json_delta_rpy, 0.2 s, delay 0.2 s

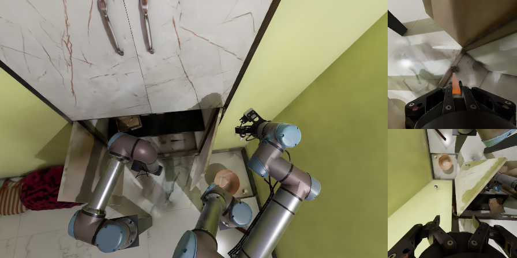R 380 -366 613, 49 1 -87, -2 100 0, 87. L 565 224 -233, 21 8 -97, 80 56 22, 20. Camera 75 6 1399, 38 -14 -92, -16 -98 9

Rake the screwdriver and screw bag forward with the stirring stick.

{"left": {"position": {"x": -1.3, "y": 2.1, "z": 0.4}, "rotation": {"roll": 0.1, "pitch": 0.3, "yaw": -0.2}, "grip": 0.00}}
